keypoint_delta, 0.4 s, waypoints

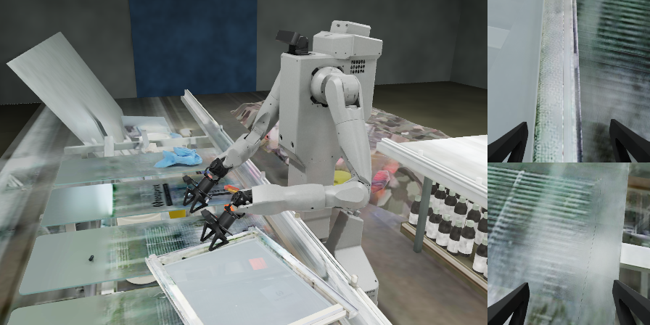R -235 808 1659, -62 71 -34, -48 0 87, 72. L -140 858 1442, -63 70 -33, -48 -2 88, 71. Camera 880, 0 34 94, 100 0 0

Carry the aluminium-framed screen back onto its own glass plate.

R499499501503500495498501502 L501499500500503499506498492
